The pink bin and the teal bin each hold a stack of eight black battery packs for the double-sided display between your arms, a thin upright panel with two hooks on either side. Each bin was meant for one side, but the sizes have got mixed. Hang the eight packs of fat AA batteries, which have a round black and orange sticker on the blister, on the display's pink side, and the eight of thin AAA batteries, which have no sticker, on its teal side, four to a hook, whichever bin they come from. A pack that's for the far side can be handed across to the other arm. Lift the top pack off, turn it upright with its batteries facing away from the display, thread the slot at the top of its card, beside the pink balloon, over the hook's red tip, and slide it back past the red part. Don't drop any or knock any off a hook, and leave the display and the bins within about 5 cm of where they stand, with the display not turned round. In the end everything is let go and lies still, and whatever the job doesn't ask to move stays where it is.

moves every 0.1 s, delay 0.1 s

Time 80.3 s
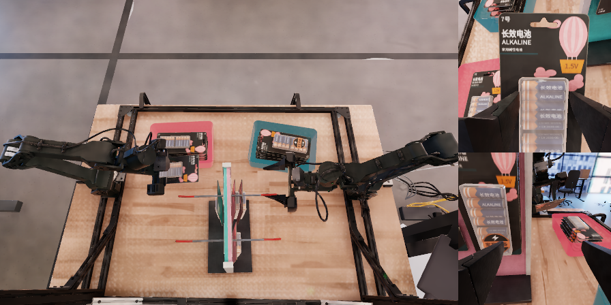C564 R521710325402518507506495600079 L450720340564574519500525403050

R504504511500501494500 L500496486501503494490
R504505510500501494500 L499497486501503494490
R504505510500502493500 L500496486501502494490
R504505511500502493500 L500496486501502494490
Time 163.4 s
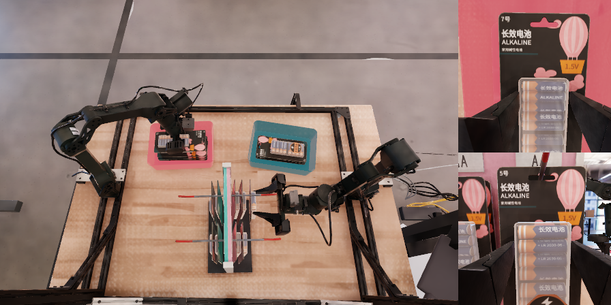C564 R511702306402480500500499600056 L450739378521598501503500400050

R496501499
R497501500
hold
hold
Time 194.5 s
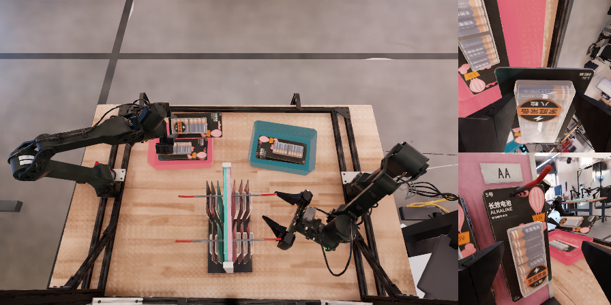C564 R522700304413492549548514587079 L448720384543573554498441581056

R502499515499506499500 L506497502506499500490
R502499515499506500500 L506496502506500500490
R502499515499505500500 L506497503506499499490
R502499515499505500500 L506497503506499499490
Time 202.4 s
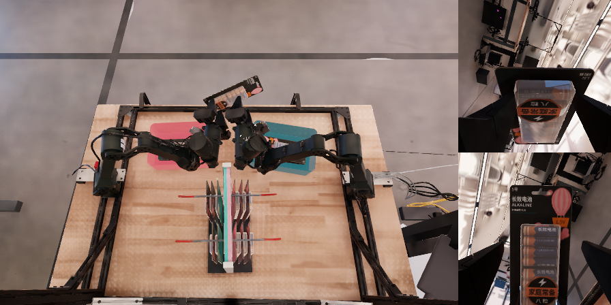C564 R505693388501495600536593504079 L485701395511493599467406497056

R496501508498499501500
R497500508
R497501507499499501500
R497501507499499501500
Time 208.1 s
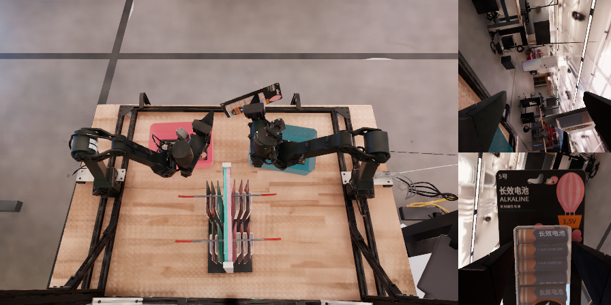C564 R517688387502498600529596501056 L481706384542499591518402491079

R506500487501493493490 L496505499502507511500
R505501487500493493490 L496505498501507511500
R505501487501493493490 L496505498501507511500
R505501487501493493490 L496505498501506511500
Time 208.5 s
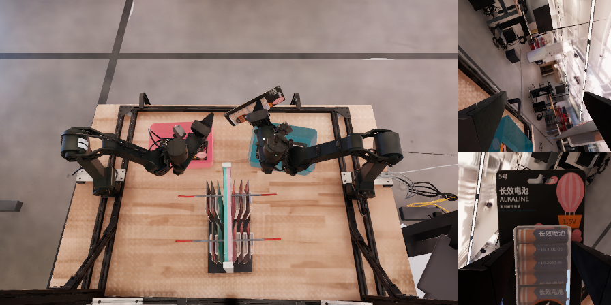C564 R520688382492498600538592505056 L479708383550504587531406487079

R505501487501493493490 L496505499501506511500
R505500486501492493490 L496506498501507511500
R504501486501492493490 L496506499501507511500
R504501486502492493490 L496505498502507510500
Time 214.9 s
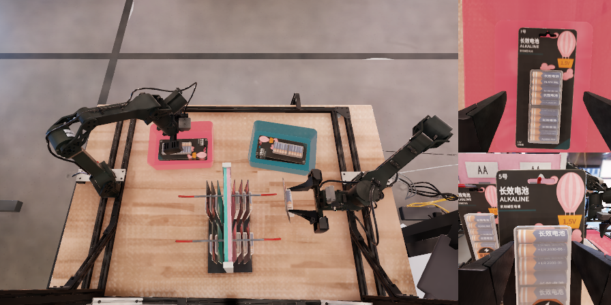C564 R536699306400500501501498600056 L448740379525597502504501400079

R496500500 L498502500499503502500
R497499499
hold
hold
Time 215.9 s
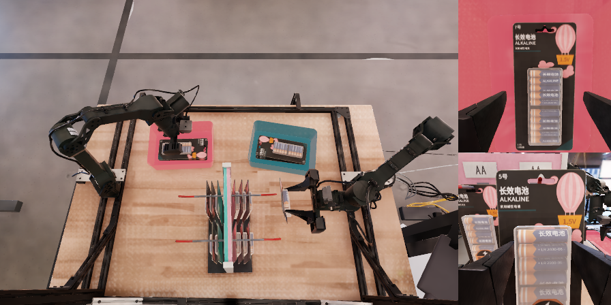C564 R534699306400499501501499600056 L448743378522598500500500400079

R495499500 L503514496
R494500500 L503513496500500501500
R494501500 L503513497
R494502500 L503513499
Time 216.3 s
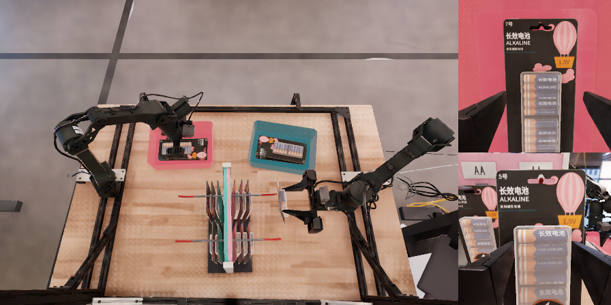C564 R532699306400499501501498600056 L449748377521598500500500400079

R495501500 L503512499
R495502500 L502510500
R494502500 L501507500
R494501500 L501505500
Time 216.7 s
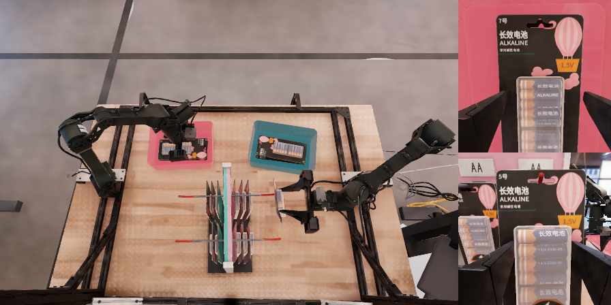C564 R530700306400499501501498600056 L450753376520598500500500400079

R494502500 L501502500500500500460
R493502500 L500501500500500500460
R490501500500500503490 L500500500500500500460
R488501499500500506490 L500500500500500500460
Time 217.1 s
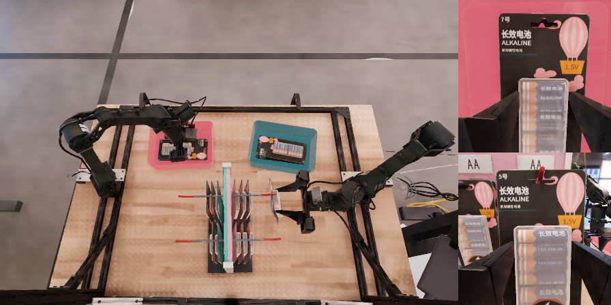C564 R527700306400500501501498600056 L450754377520598500500500400050

R486501499500500507490 L500500500500500500460
R486501500500500507490 L500500500500500500460
R492501500500500504490
R493500499500500504490
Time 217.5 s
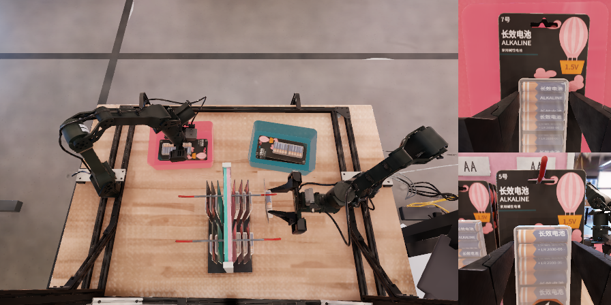C564 R522701306400490501501499600056 L450754377520598500500500400050

R491501499500500504490
R491500500500500504490
R492500500500500504490 L500499500
R492501500500500503490 L500497500
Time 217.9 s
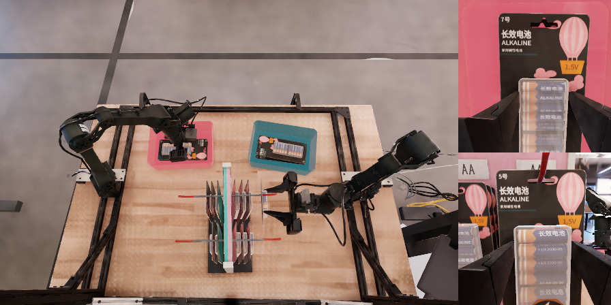C564 R518701306401485501502499600056 L450754377520598500500500400050

R492500500500500504490 L500496500
R494500500 L500496500
R495500500500500502490 L501495500
R494500500500500502490 L501494500
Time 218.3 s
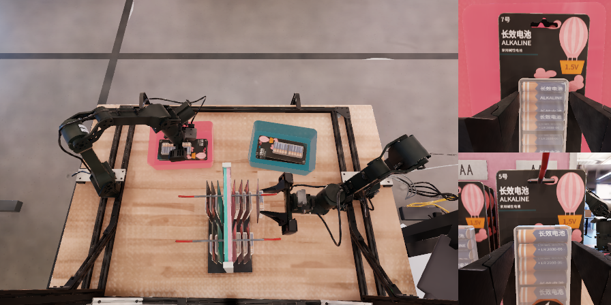C564 R515701306402481501502499600056 L450753376520598500500500400050

R494500500 L501494501
R495499500500500502490 L500494500
R496501500 L500495500
L500495500
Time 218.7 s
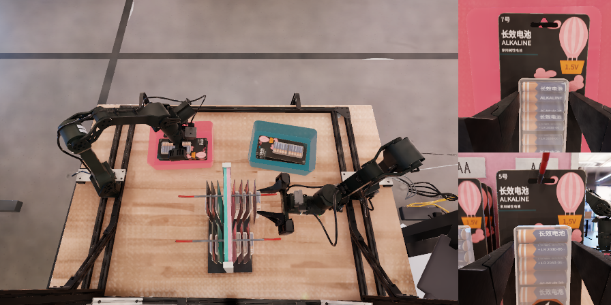C564 R513702306402479501502499600056 L450751376520598500500500400050

L501494501
L501494501
L501494501
L500494500
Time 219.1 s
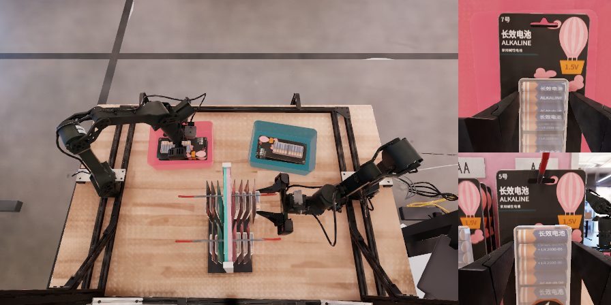C564 R513702306402479501502499600056 L450749376520598500500500400050

L500495500
L500496500
L501495501
L501495501
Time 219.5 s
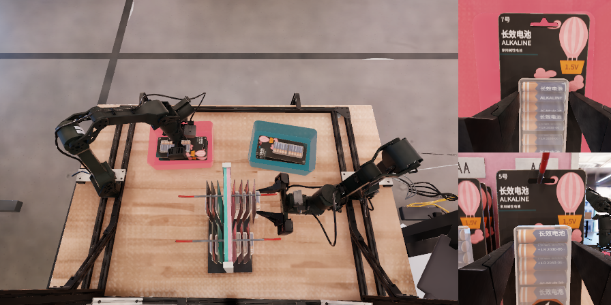C564 R513702306402479501502499600056 L450748376520598500500500400050

L500497500
hold
hold
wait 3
R500500500500500500525 L500494500
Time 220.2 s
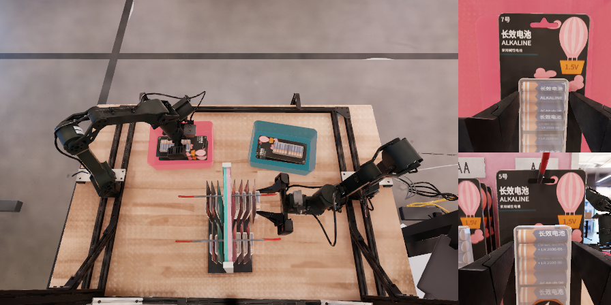C564 R513702306402479501502499600056 L450746376520598500500500400050

R500500500500500500525 L500488500
R500499500500500500522 L501486501
R503500500500500500505 L501487501
R505501500 L501487500
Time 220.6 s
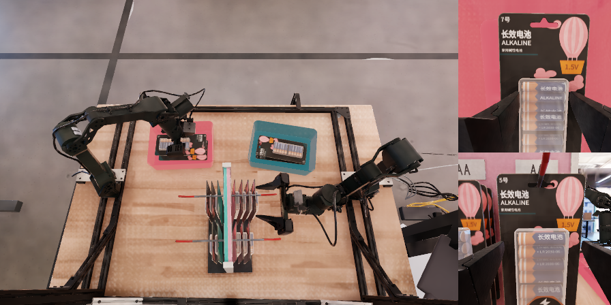C564 R513701306402478501502499600079 L450742376520598500500500400050

R509501501 L501487498
R512500501 L500487496500499498490
R513501501 L500489493500498497490
R513501500500500499500 L501490490501498496490
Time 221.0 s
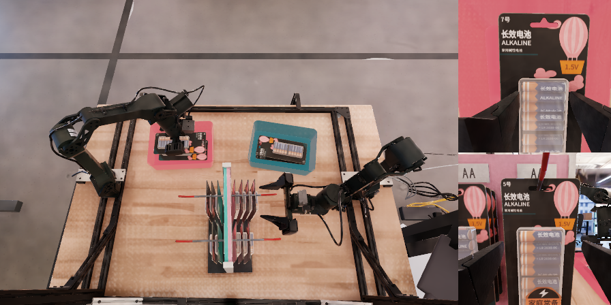C564 R517701306402478501501499600079 L450737375521598500501500400050

R511502503494499497500 L501492487501499496490
R509503506489498496500 L500493487500499495490
R508506509486498495500 L500493487501499495490
R508506509487499496500 L501494487501499496490
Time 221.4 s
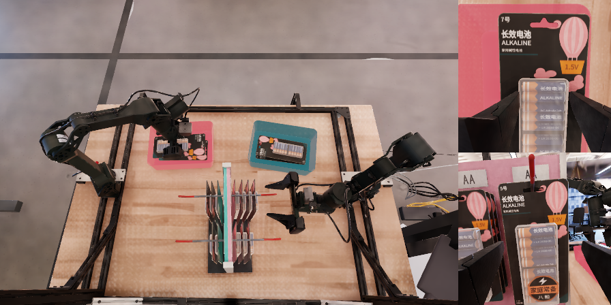C564 R521701307402481501500506600079 L450734371526597501502501400050

R507505509487499496500 L501494487501499496490
R507505509487499496500 L500494488501499496490
R507506509487499496500 L500494487502499495490
R507506509488499497500 L501495487502499495490
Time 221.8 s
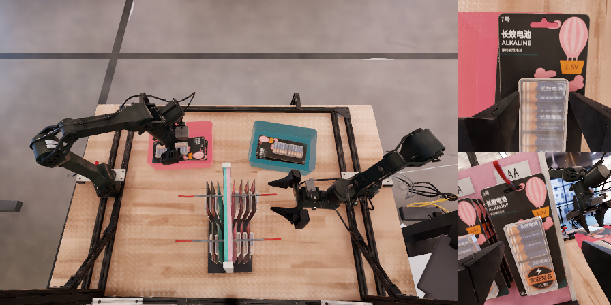C564 R524703311401487504500527596079 L450732365533594503504502400050

R506505509488500497500 L501495487502500495490
R506506509487500497500 L501494486502500495490
R506506509487500497500 L501495487502500495490
R506506510488500497500 L500495487503500495490
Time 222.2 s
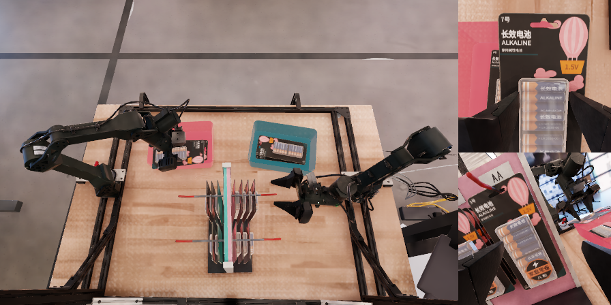C564 R527705314401491505501543590079 L451729359539592505504504400050

R506506510488500497500 L500495487503500495490
R506506510488500497500 L501495487502500495490
R506506510488500497500 L501495487502500494490
R505507510488501497500 L500495486502500494490
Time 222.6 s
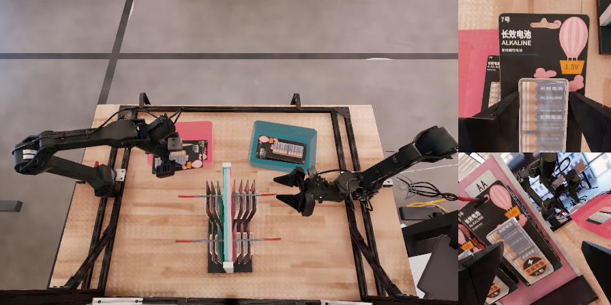C564 R529707318400494507502556583079 L451728355544589508504507400050

R505506509488501497500 L500495487502500494490
R505506509488501498500 L500495487502501494490
R506507510488501498500 L501496486502501494490
R506505510488501498500 L501496486502500494490
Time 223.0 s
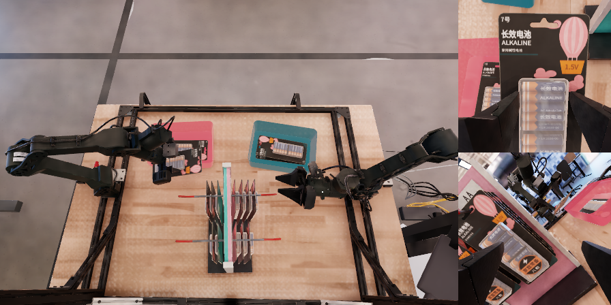C564 R531709322400499509506570571079 L451726348553584510504510401050

R505506510488502497500 L501495487502500494490
R505507510488502497500 L500495487502501494490
R505507509488502498500 L500495487502501494490
R505507510488502498500 L501495487501502493490
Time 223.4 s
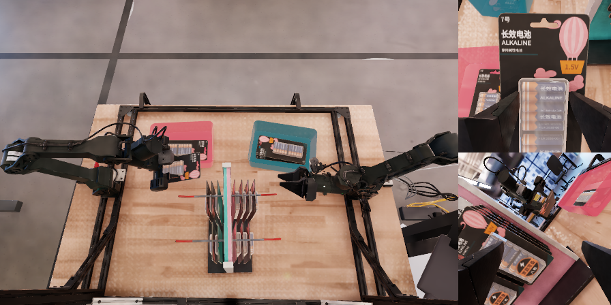C564 R533711325401503511509580560079 L451724344559580512504512401050

R506506510488502498500 L501495486501502493490
R506506510488502498500 L501495487501501493490
R505507509488502498500 L500495487501501493490
R505506510488503498500 L500495487501501493490
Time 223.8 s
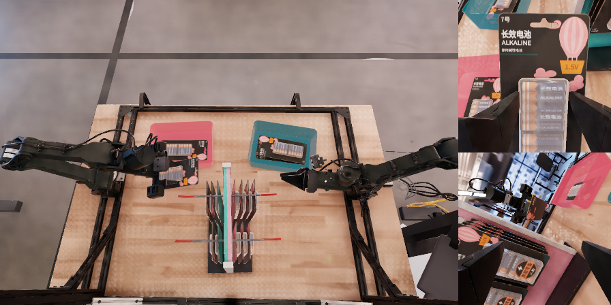C564 R536713330401507514513589543079 L451722337567573511502513401050

R506506510488503498500 L500495486501502494490
R506506509488503497500 L501495486500502493490
R505506509488503497500 L501495486500502493490
R505506509488503497500 L501495486500502493490
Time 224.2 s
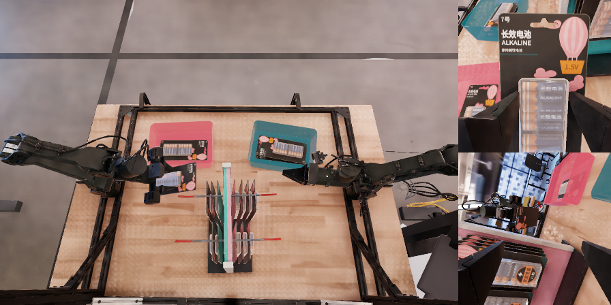C564 R538715333402513516517595527079 L451720332574567510501514401050

R506506510488504497500 L500495487500501493490
R506506510488504497500 L500494486500502493490
R505506510488504497500 L500495486500502493490
R505506510488505497500 L500495486500502493490
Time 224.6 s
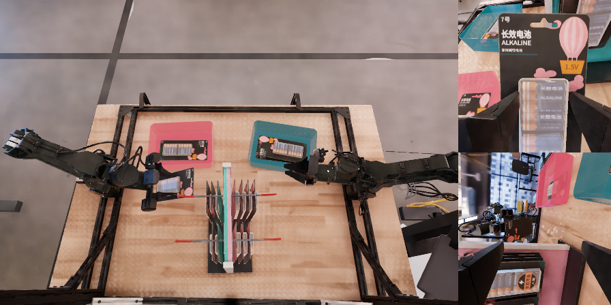C564 R540717337404518519521597512079 L451719327579561508500514401050

R506505509488505497500 L500495486500502493490
R506505509488505496500 L500494487500502493490
R506506510488506496500 L500494486499502493490
R506505510488506496500 L500495486499502494490
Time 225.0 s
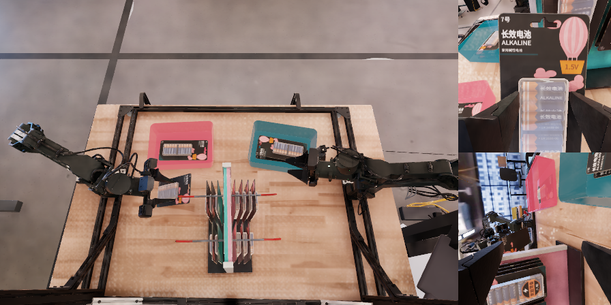C564 R542719341406526522525597494079 L451717321585553505498514401050

R506505509488506496500 L500495486499502494490
R506505509488506496500 L500495487499501493490
R506506509488506496500 L500495486499501493490
R507506509488507495500 L500495486499502494490
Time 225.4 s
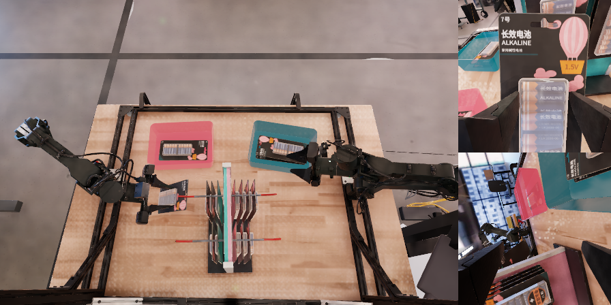C564 R545721345410535525529592474079 L450714315590544502496513401050

R507506509488507495500 L500495486499502494490
R507506509488507495500 L500495487499501494490
R506505509488507495500 L500495487499501494490
R506506509488508494500 L499496486499501494490
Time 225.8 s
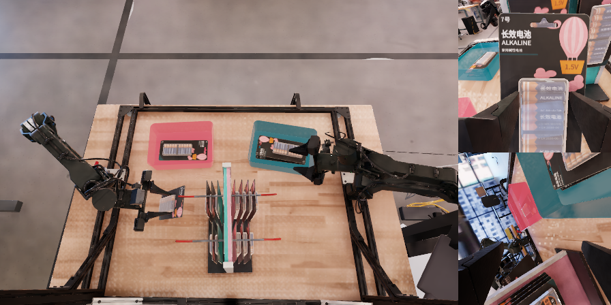C564 R547722349414543527529585457079 L450712309593536499495512401050

R507506509488508494500 L499495486499501494490
R507506509488508494500 L499495486499501495490
R507507508488508495500 L500495487499501495490
R507506508488509495500 L500495486499501495490
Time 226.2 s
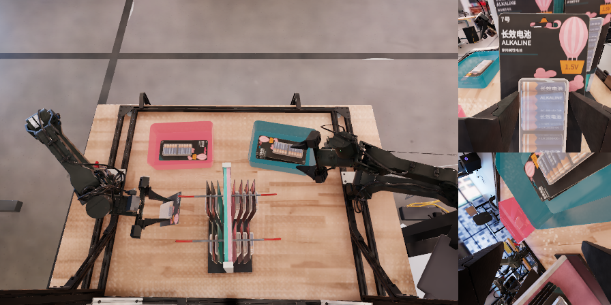C564 R550724352421554528530574440079 L450710303596529497494511401050

R507506509488509494500 L500495486499501495490
R507506509488509494500 L499495486499501495490
R507506509488509494500 L499495487499501495490
R507506508488509494500 L499495486499500495490
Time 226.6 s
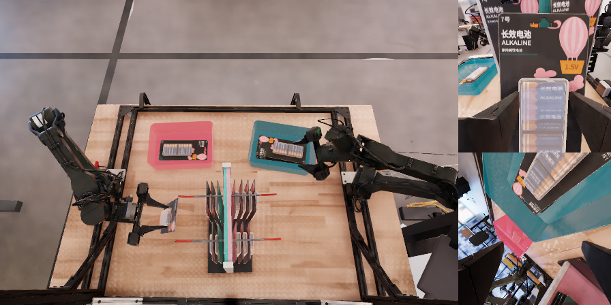C564 R553726356429565528526561425079 L450708298597522495493509401050

R507506508488510494500 L500495486499500495490
R507506508489510494500 L500495487499500495490
R507506508489510494500 L500494487499500496490
R507507508489509493500 L499494486499500496490
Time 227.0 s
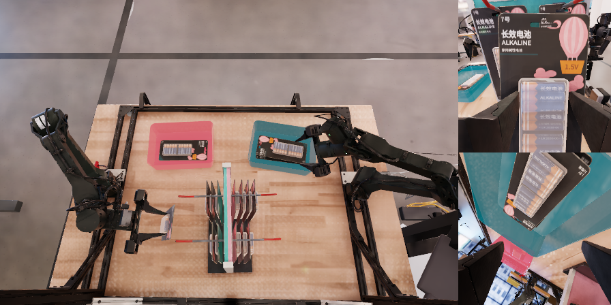C564 R556729360439575525520545413079 L449706292599515495493508401050

R507507508489509493500 L499494486499500496490
R507506508489510494500 L500494486499500495490
R506506507490509494500 L501494487499499496490
R504504505494506496500 L500496491
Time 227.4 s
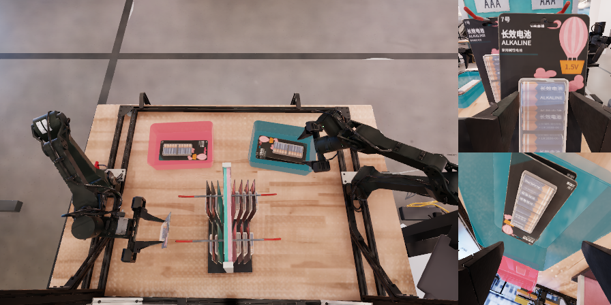C564 R558732363449583520511530405079 L449704287599510495494508400050

R504504504495505497500 L501497492499499498490
R505504505494506496500 L501497491498499497490
R505504505493506496500 L501496491498499497490
R504504504494506496500 L501496492499499498490
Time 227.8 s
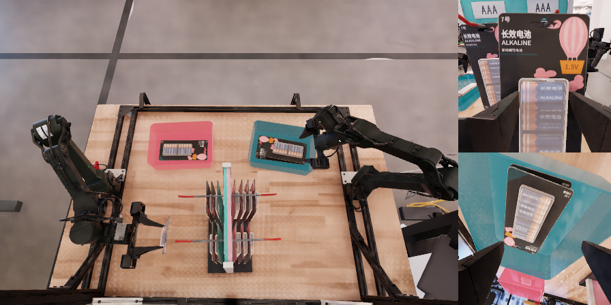C564 R560733365454587518506523403079 L449703284600507496495506400050

R503504504495505496500 L502497493499499498490
R504504504495505496500 L502497493499499498490
R504503504496505497500 L501497494498499498490
R503503503496504497500 L502497495498499498490
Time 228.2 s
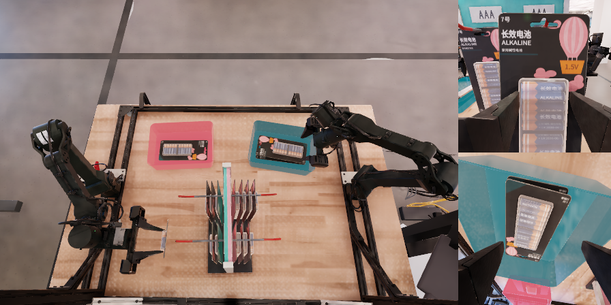C564 R561735366459590514500515401079 L450702281600504497497505400050

R502503502496504498500 L502498496499498498490
R503503502496503498500 L503498496
R503503502497503498500 L503498496499498499490
R503502503497503498500 L502498495
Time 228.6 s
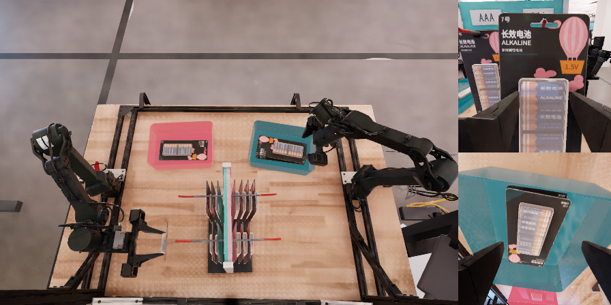C564 R563736368463592511495510401079 L451702279600501499499504400050

R502502503497503498500 L502498496498499499490
R502502503497504497500 L503499498
R503503502496504497500 L504499499
R504503503496504497500 L504500499
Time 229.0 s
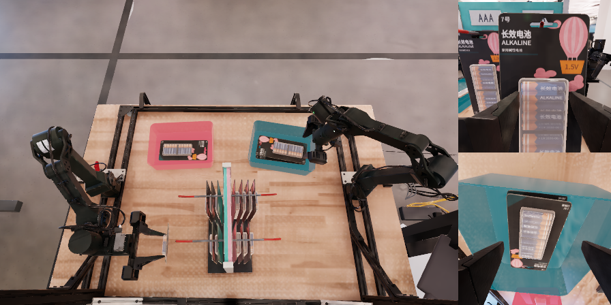C564 R563737369466594509492506401079 L451701278600501500500502400050

R503503503496504497500 L504499499
R502503502496504498500 L505499500
R503503502497504498500 L505499500
R502502502498502498500 L503500499
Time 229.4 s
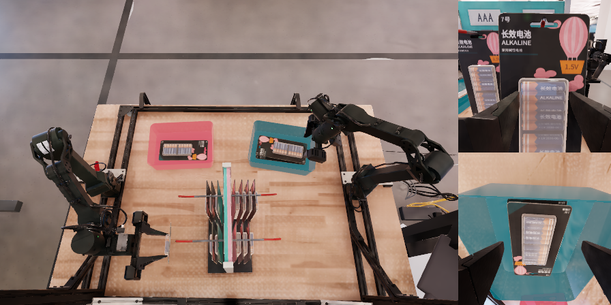C564 R564738370470595505486501401079 L453701278600501501501502400050

R501500500
hold
hold
hold
